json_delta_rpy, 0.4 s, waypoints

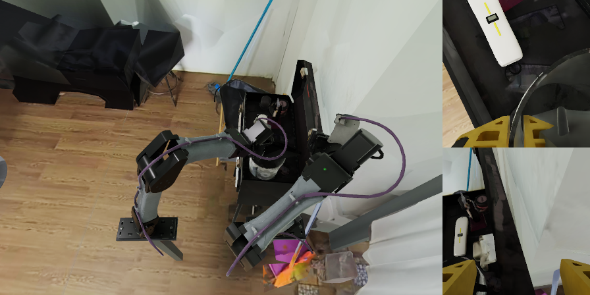R 184 -348 322, 82 -29 -50, -33 -94 0, 62. L 290 -168 104, 50 -34 -79, -57 -82 0, 6. Camera -193 -21 908, 51 -2 -86, -1 -100 1

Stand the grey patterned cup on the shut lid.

{"right": {"grip": 0.68}, "left": {"position": {"x": 0.5, "y": 1.2, "z": 43.3}, "rotation": {"roll": 0.4, "pitch": -0.2, "yaw": 0.0}, "grip": 0.00}}
